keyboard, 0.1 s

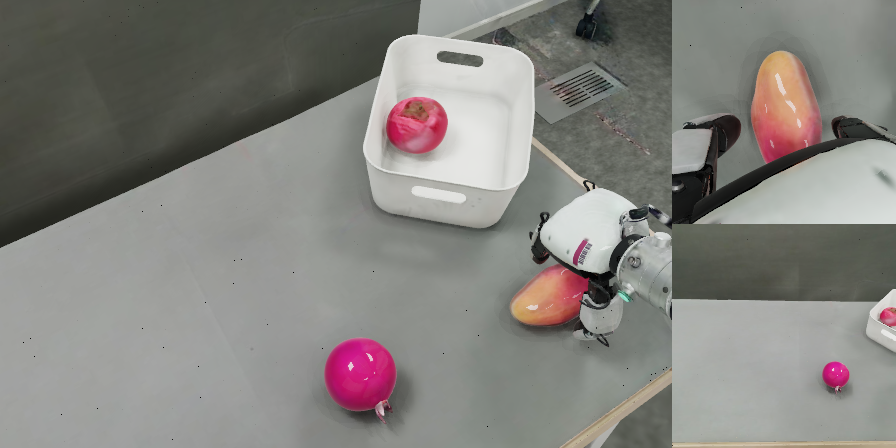R 268 717 468, -6 99 11, -34 -12 93, 82, tips 11 18 158, 11 126 166, -3 67 86, -21 69 81, -40 70 72. Camera 752, 0 78 62, 100 1 0

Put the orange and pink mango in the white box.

> x42 thumb -1 6 0 index -1 -6 0
